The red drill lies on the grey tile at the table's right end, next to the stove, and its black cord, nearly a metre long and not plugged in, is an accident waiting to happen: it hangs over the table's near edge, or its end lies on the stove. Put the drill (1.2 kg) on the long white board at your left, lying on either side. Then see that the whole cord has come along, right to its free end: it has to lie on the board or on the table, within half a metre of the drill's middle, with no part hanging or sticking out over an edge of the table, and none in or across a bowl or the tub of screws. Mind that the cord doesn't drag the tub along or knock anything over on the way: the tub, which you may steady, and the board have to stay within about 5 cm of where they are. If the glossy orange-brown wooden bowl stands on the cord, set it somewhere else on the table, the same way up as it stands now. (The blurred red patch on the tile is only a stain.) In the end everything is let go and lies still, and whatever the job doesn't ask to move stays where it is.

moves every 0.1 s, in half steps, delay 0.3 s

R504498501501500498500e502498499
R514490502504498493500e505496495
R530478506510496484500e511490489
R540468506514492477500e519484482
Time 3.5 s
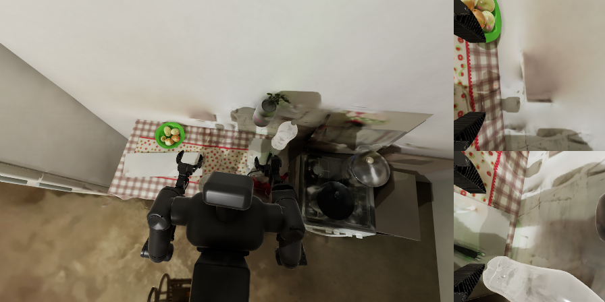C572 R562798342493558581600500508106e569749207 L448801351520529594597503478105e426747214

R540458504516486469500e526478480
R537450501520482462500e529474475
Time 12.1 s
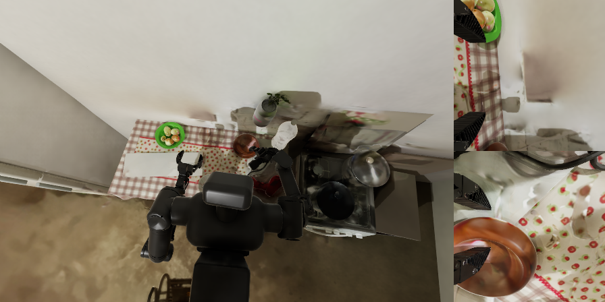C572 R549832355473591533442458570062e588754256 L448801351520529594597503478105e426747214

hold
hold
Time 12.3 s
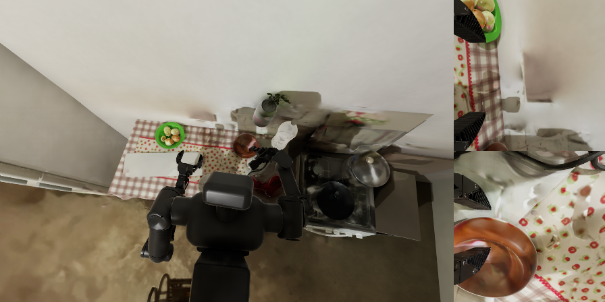C572 R549832355473591532442458570062e588754256 L448801351520529594597503478105e426747214

hold
hold
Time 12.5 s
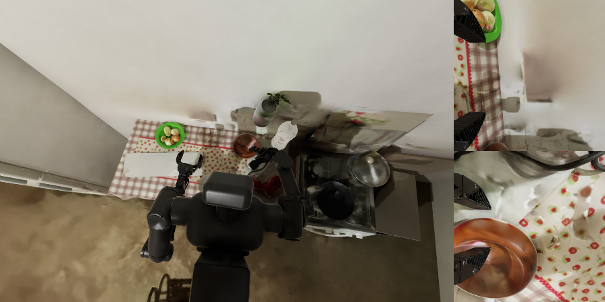C572 R549832355473591532442458570062e588754256 L448801351520529594597503478105e426747214

R506474493
R512446487
R522418481
R526408474
R535420453495496497510
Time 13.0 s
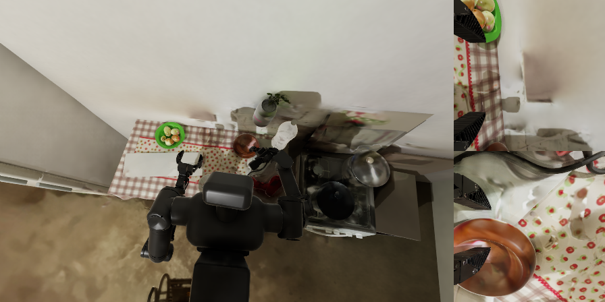C572 R549827353473591532442459570062e589754254 L448801351520529594597503478105e426747214

R544438435489492493510
R551462423487488488518
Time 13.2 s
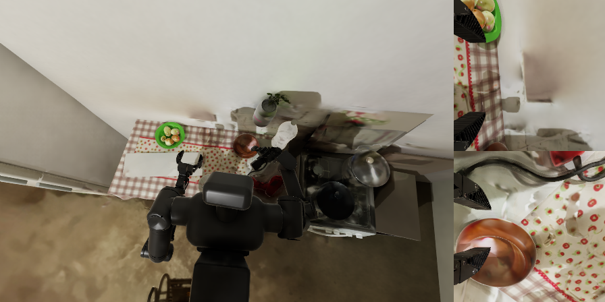C572 R551820351473591532442459570062e591753251 L448801351520529594597503478105e426747214

R554480413485488488514
R553486409483488487520
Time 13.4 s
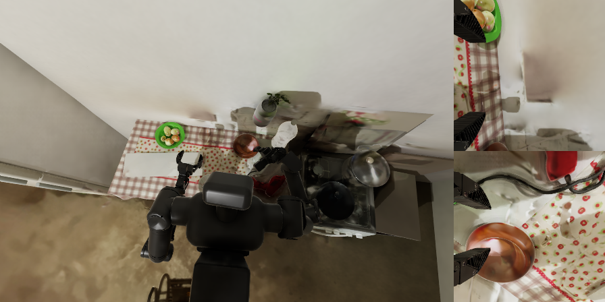C572 R555813345474592528440462570067e595751248 L448801351520529594597503478105e426747214

R556486407481486487515
R551492408481486487518
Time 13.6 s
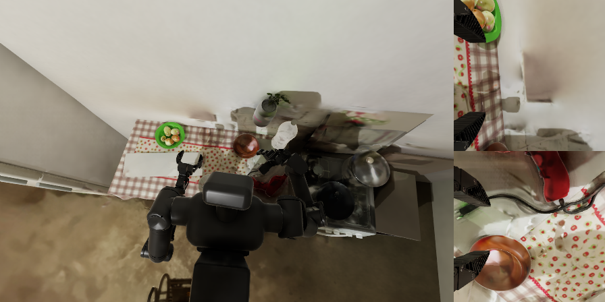C572 R560809337477595522436468569076e599748244 L448801351520529594597503478105e426747214

R551500408481486487512
R543514406480486489511
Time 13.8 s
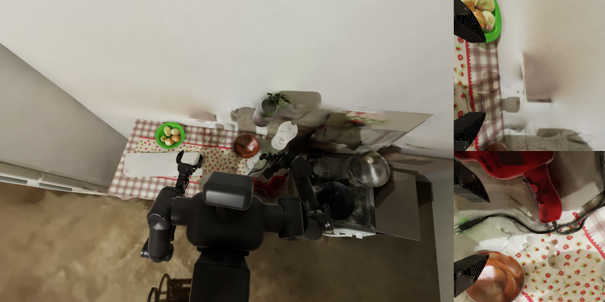C572 R565808327480597515431476568086e604744240 L448801351520529594597503478105e426747214

R543524408481486487507e538450473
R531526423484488490500e533458484
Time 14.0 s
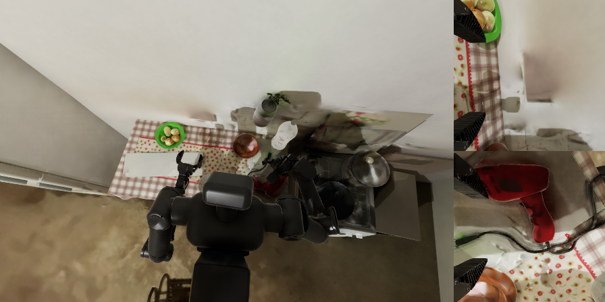C572 R570807318484599507427484566096e608740237 L448801351520529594597503478105e426747214

R523526438486490490500
R509516465493496496500
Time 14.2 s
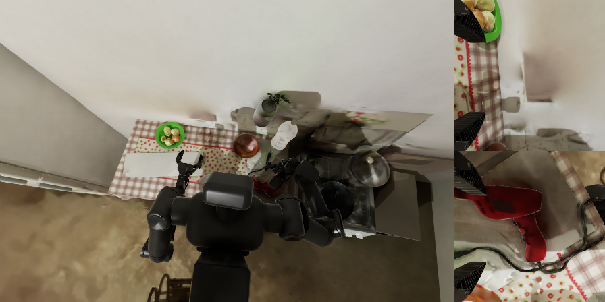C572 R575810307490599498422493562104e612735233 L448801351520529594597503478105e426747214

R503506488
hold
